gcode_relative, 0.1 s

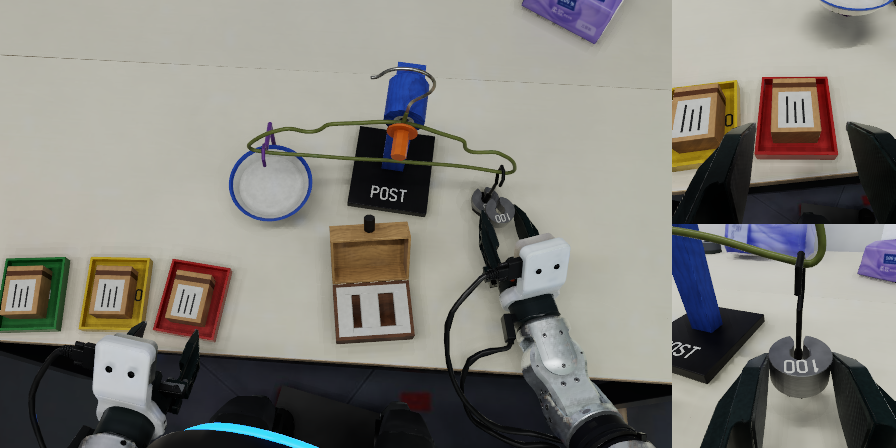R 382 -124 53, 89 45 -12, 45 -89 -1, 34. L 144 193 77, 86 10 -49, 11 -99 0, 53. Camera 82 -9 712, 34 10 -94, 27 -96 0

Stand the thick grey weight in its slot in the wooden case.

T1 G91 G1 X0.0 Y-0.5 Z-0.1 A0.0 B0.0 C0.0 S26.3
T2 G91 G1 X0.0 Y0.0 Z0.0 A0.0 B0.0 C0.0 S53.0
